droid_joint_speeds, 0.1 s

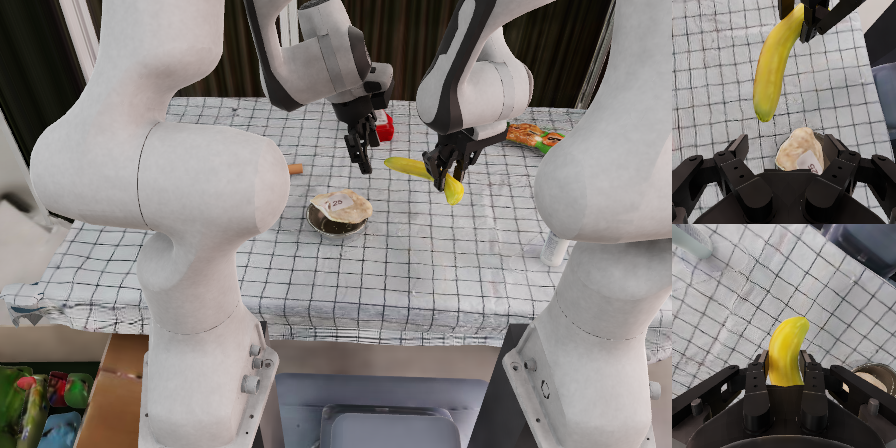R joints 9 28 3 -142 -8 170 125, 448 -139 155, 1 0 -100, -49 87 0, 35. L joints -7 34 -15 -126 -29 159 64, 496 16 172, -6 -31 -95, -98 20 0, 85. Camera -447 65 903, 71 2 -70, 2 -100 0

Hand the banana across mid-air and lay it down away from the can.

[0.00, 0.00, 0.00, 0.00, 0.00, 0.00, 0.00, 1.00, 0.10, 0.19, -0.19, 0.29, -0.11, -0.27, 0.24, 0.00]
